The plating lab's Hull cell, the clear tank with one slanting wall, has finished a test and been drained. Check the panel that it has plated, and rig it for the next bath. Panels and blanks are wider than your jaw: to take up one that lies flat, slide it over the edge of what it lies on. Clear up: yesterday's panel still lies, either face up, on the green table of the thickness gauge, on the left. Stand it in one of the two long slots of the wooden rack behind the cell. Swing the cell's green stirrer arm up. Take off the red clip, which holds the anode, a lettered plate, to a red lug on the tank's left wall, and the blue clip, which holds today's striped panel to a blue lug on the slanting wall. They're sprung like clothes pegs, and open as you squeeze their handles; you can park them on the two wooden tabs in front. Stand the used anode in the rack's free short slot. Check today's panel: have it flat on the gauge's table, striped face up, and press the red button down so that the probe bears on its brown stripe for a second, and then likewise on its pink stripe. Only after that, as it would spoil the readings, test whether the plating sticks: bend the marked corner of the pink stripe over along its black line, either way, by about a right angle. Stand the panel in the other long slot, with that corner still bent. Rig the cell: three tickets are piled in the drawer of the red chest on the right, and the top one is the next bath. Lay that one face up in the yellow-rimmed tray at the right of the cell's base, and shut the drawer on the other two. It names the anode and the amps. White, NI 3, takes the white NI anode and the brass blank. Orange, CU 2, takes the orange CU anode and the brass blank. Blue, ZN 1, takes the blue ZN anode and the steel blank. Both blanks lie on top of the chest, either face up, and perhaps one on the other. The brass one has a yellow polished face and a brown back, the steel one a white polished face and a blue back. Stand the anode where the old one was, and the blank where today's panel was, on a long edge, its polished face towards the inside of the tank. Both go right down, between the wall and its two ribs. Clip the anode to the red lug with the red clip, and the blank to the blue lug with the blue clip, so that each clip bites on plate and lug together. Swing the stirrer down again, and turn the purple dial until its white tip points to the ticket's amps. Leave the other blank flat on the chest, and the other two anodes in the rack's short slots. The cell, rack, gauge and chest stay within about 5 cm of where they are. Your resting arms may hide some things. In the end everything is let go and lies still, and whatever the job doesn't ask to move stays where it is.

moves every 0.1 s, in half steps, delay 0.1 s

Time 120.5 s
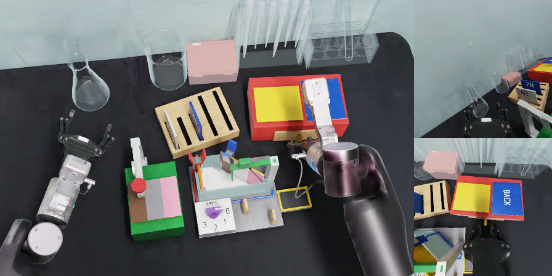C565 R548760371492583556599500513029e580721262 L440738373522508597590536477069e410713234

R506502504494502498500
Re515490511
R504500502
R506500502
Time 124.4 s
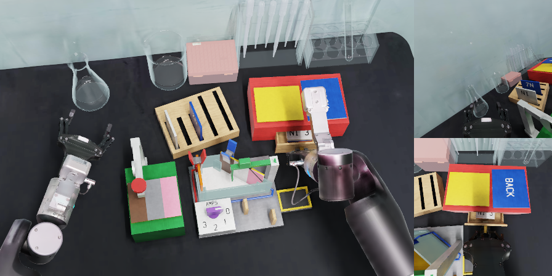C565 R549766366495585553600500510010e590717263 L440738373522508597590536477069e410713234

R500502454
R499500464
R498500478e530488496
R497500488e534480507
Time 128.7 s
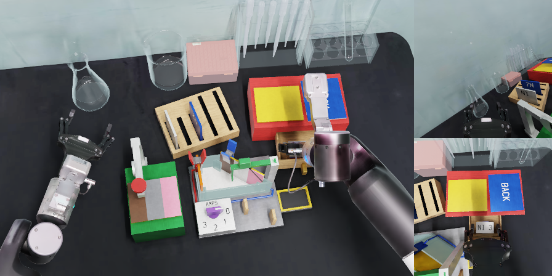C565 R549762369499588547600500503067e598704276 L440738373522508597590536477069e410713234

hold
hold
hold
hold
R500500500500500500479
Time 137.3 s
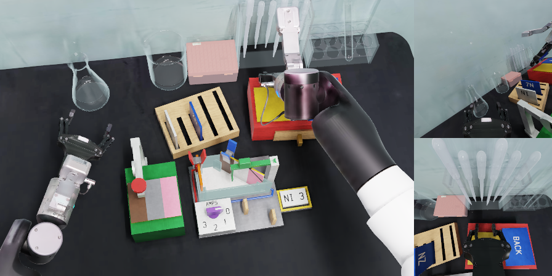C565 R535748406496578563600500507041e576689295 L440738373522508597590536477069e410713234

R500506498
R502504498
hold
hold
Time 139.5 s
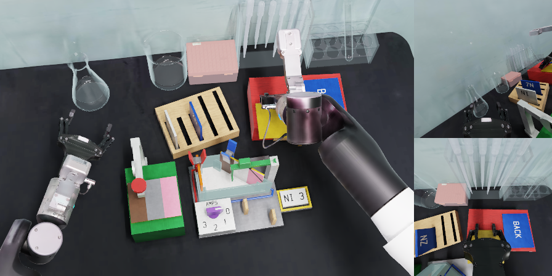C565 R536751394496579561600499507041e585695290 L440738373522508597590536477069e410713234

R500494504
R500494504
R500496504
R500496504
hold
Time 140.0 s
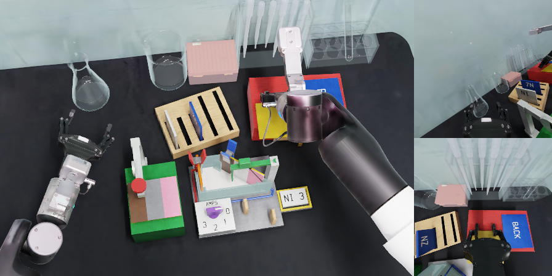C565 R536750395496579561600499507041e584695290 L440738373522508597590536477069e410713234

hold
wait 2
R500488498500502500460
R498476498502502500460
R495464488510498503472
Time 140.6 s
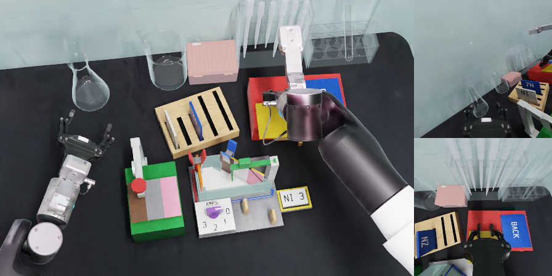C565 R536748395497579562600499506019e585695289 L440738373522508597590536477069e410713234

R496462478518498503492
R497470444526498504500
R491472415532496503500
R484484380532496503500
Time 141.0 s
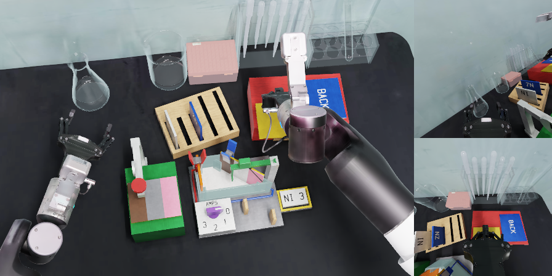C565 R535739389494568574600501507000e593699283 L440738373522508597590536477069e410713234

R477494360532496503500
R466508349530492502500
R462516350528492502500
R456530374524492502500e510542423
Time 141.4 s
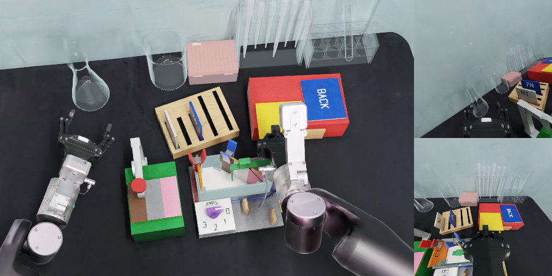C565 R530735364492546588600500509000e604706267 L440738373522508597590536477069e410713234

R450540398520492502500e491544433
R447554432516494503500
R445560457514494503500
R459556481510496501500
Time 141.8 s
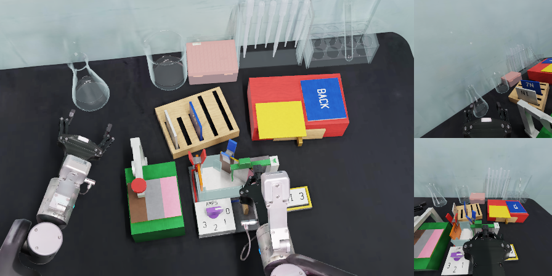C565 R521741348487530595599500513000e603713256 L440738373522508597590536477069e410713234

R471546492506498500500
R484528497
R490516497e487512485
R496508498e495510484
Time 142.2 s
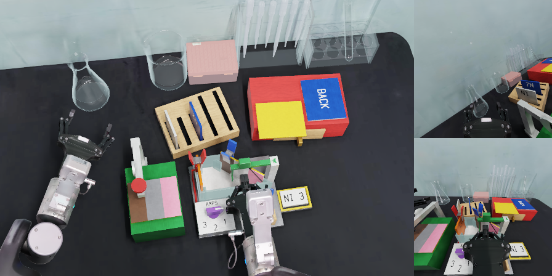C565 R516748347486525596599500515000e598717255 L440738373522508597590536477069e410713234

R500508496
R500506496
R498504496
R500502498
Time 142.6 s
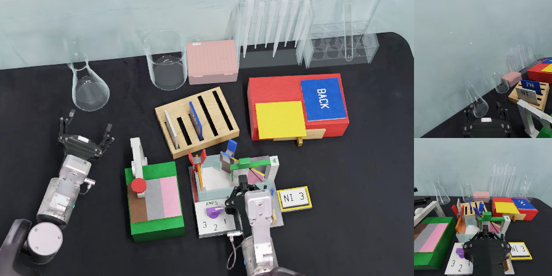C565 R516748347486526596599500514000e597718254 L440738373522508597590536477069e410713234

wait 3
R497502510
R496502522500498500500
R496500526
R498496522
R497494514
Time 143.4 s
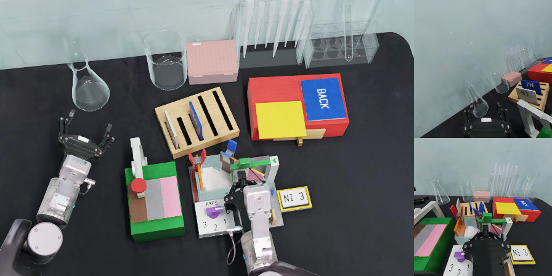C565 R515749349485526595599500515000e597718255 L440738373522508597590536477069e410713234

R499492510
R499476510
R499462512
R511442515
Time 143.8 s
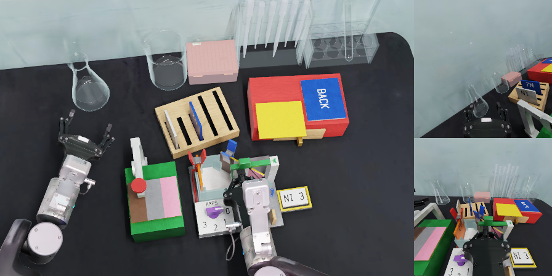C565 R514747351485527595599500516000e597717256 L440738373522508597590536477069e410713234

R523430518
R539428517e533484495
R549434514e539480489
R561452511
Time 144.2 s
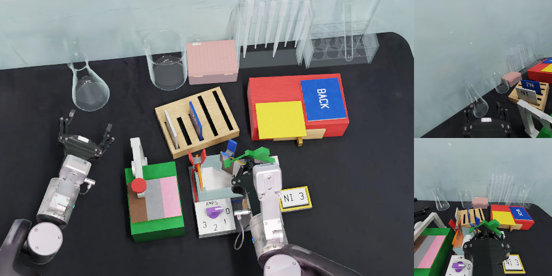C565 R519736354485527595599500516000e601714257 L440738373522508597590536477069e410713234

R567464511
R571482512
R571496512
R559508509
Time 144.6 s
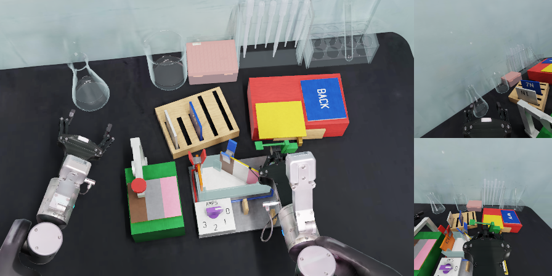C565 R532730356484526595599500516000e611708254 L440738373522508597590536477069e410713234

R548512508
R523510494
R510504481
R498498474
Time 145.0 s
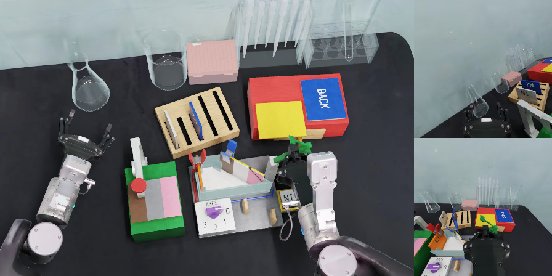C565 R539732356485526595599500516000e616705251 L440738373522508597590536477069e410713234

R496498474
R497500484
R499500492
hold
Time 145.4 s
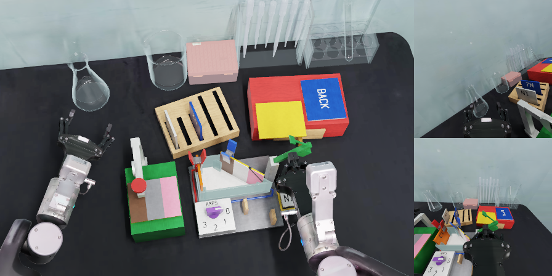C565 R538731352485526595599500516000e617705250 L440738373522508597590536477069e410713234

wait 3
R484500495498500500540
R469502491496500500540
R427502488492500499536
R397500488490500499516
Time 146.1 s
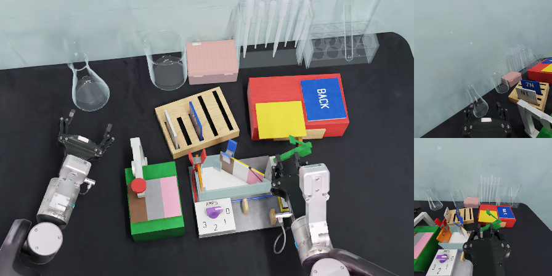C565 R534732350486529595599499515034e613707251 L440738373522508597590536477069e410713234

R368500489488498501505
R362504493486498501500
R364506495486498501500e364556519
R374506498488498499500e363544507
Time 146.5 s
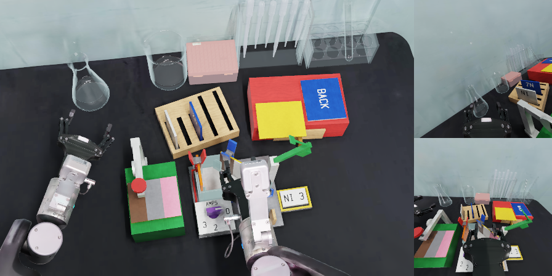C565 R510734348486538592599499515044e593718258 L440738373522508597590536477069e410713234

R414508499490500501500
R448506502494500502500
R478500504
R486500503e473510484
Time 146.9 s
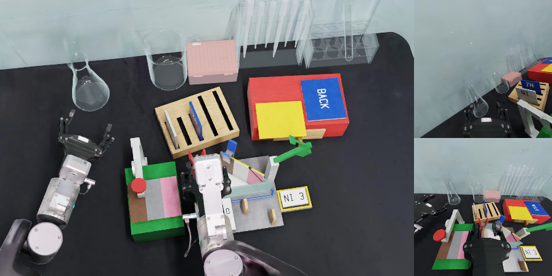C565 R495735348486543589599500515044e576723258 L440738373522508597590536477069e410713234

R494500502e480510480
R496504498
hold
hold
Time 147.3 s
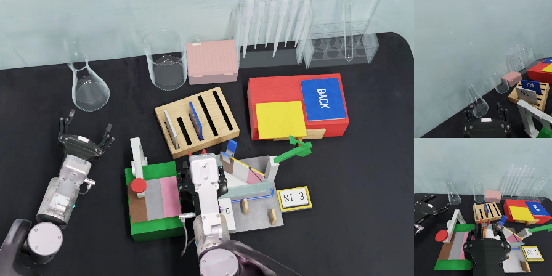C565 R494735348486543589599500515044e573724257 L440738373522508597590536477069e410713234

hold
R497508518496500502500
R493514534494500504500
R495514542
R495512540
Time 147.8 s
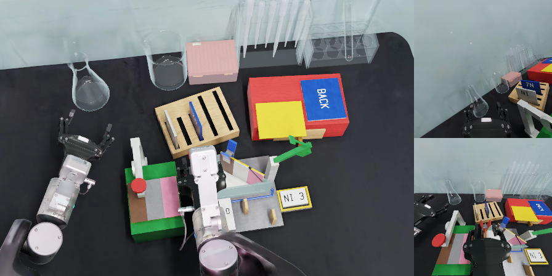C565 R493737351485545588599501516044e572724258 L440738373522508597590536477069e410713234

R496510526
R499502516
R498498506
R498498504e494502496
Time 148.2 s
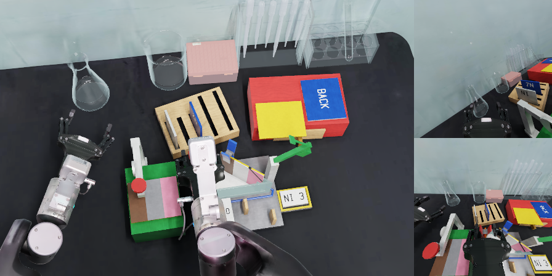C565 R493739356486545588599501515044e571723260 L440738373522508597590536477069e410713234

hold
hold
hold
hold
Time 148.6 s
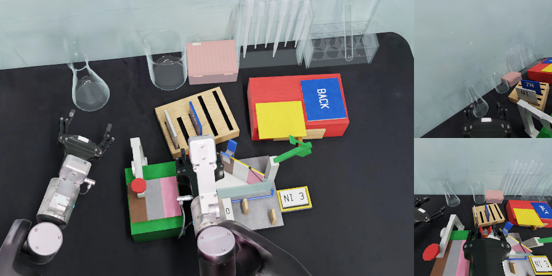C565 R493739356486545588599502515044e570723260 L440738373522508597590536477069e410713234

hold
R500500500500500500460
R500500500500500500460
R500500500500500500468
R500500500500500500480
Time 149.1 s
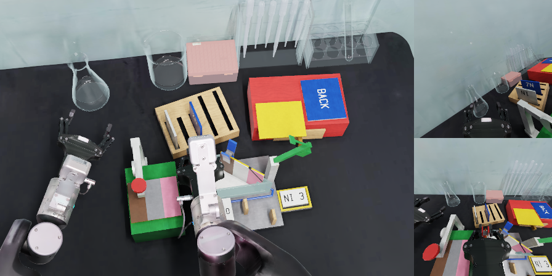C565 R493739356486545588599502515021e570723260 L440738373522508597590536477069e410713234

R500500500500500500480
R500500500500500500480
R500484500
R500470500
R502462500
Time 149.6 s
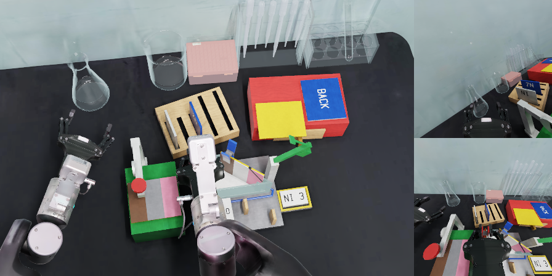C565 R493738356486546588599501516021e570723260 L440738373522508597590536477069e410713234

R504460500
R513466493502496504490
R519470487504494506490
R534488481
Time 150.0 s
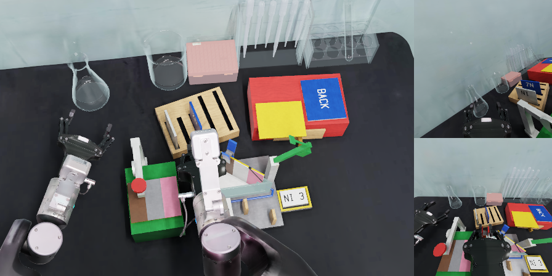C565 R494731355483545588598503517021e572723259 L440738373522508597590536477069e410713234

R538500473500498500490
R562518453
R581528438498500498490e577506422
R581542440498504496490e569502419
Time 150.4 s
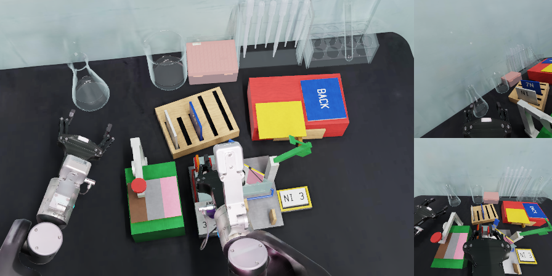C565 R503732348482544588598503519021e582724253 L440738373522508597590536477069e410713234

R570548447498504496490
R551556466500504494490
R538560479502504494490
R517556489
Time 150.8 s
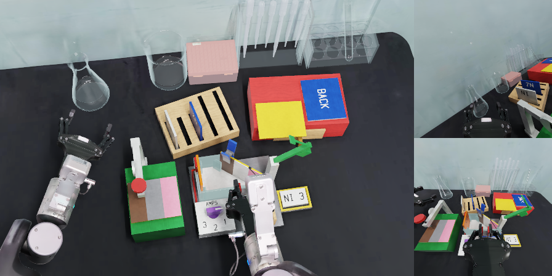C565 R516741340486544589599501516021e593723242 L440738373522508597590536477069e410713234

R508550495
R502536498
R502532498
R502518498
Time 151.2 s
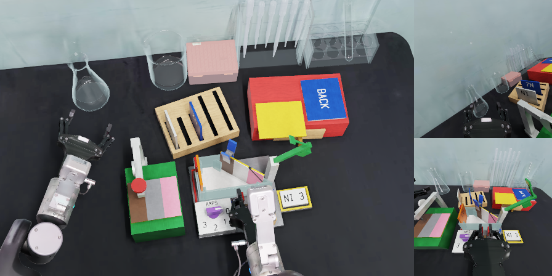C565 R517750339486544589599500515021e595722240 L440738373522508597590536477069e410713234

R502510498
hold
hold
hold
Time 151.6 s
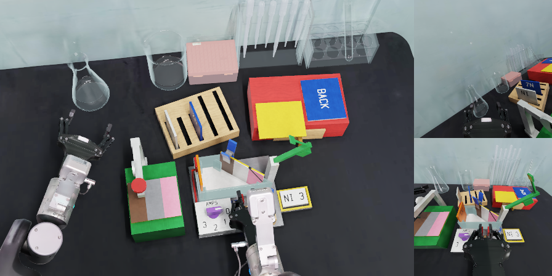C565 R517751339486544589599500515021e595722239 L440738373522508597590536477069e410713234

hold
R500502500500500500524
R500502500500500500524
R500500500500500500520
R500498500500500500505
hold
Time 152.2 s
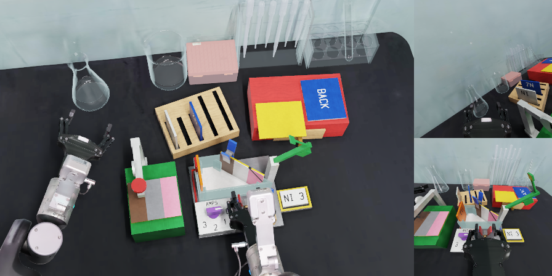C565 R518752339487544589599500515043e595722239 L440738373522508597590536477069e410713234

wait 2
R501492484
R504484470
R505480460498496500500
R505480458496492498500
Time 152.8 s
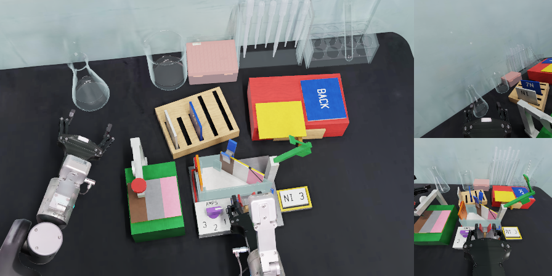C565 R518750335486544589599500516044e596722238 L440738373522508597590536477069e410713234

R504484472494488496500
R501490488492486495500
R502490504494486498500
R501484510496488498500
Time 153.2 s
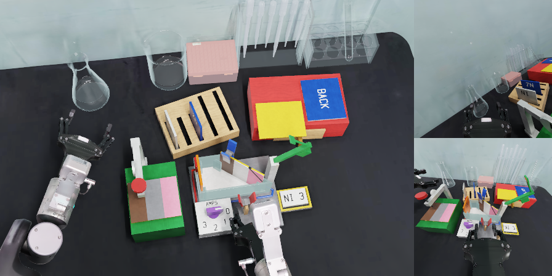C565 R518748330480549585597498524044e602719237 L440738373522508597590536477069e410713234

R498476528493474493500
R490466545491458491500
R496448580491446489500
R492444598489436489500
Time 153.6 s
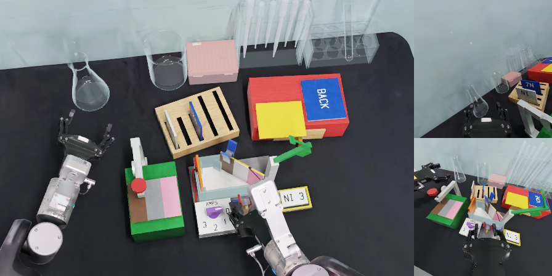C565 R515745334461557572587498549044e608712247 L440738373522508597590536477069e410713234

R499442608491438489500
R502448600491440489500
R504462575495458494500
R508472555498476496500
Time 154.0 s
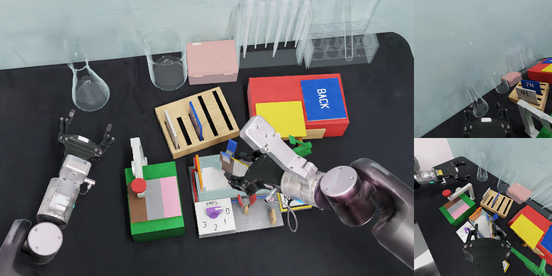C565 R512736349438566543557500582044e613697268 L440738373522508597590536477069e410713234

R504486528498488496500
R499492516
R496496506
hold
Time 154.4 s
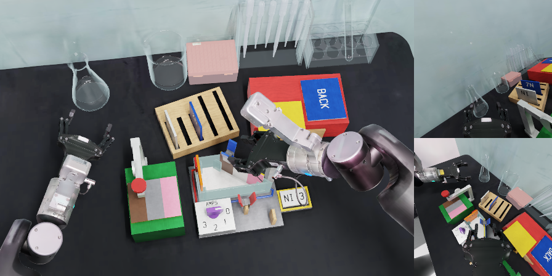C565 R513734355436567537550500586044e611692275 L440738373522508597590536477069e410713234

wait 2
R487510507502498500500
R477520514
R471526514500496502500
R473524514
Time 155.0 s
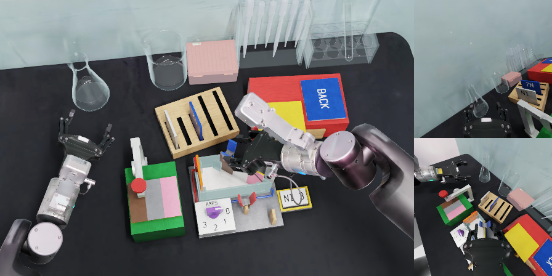C565 R510737356436567537549499587044e609693276 L440738373522508597590536477069e410713234

R483516511
R490506505
R496500504
hold
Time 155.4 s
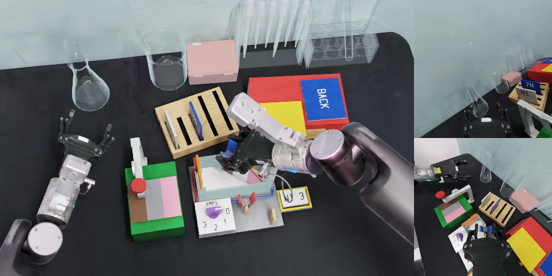C565 R507740358435567536549500587044e606694278 L440738373522508597590536477069e410713234

hold
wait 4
R500500500500500500460
R500500500500500500460
R500500500500500500468
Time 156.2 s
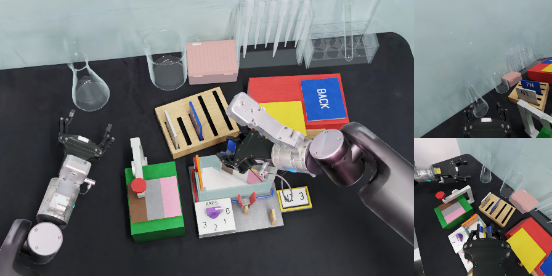C565 R507740358435567536548500587027e606694278 L440738373522508597590536477069e410713234

R500500500500500498481
R500500500500500498481
R500500500500500500481
R500484500
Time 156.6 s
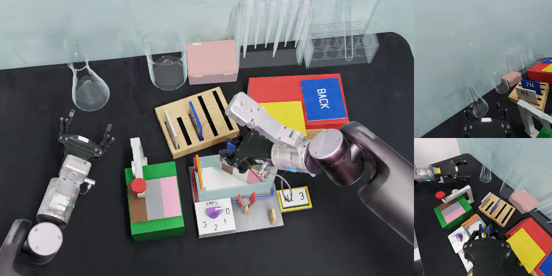C565 R507739358435567536548499587021e606694279 L440738373522508597590536477069e410713234

R500470500
R502456500502506500490
R504454498504512502490
R509466489504518502490
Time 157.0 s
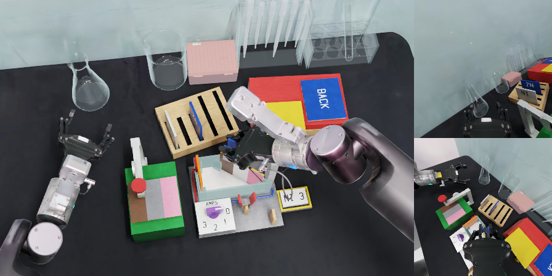C565 R507734358436567539551499586021e607694278 L440738373522508597590536477069e410713234

R514484481502520502490
R529490462500530502490
R544492449500542502490
R563508421500552502490
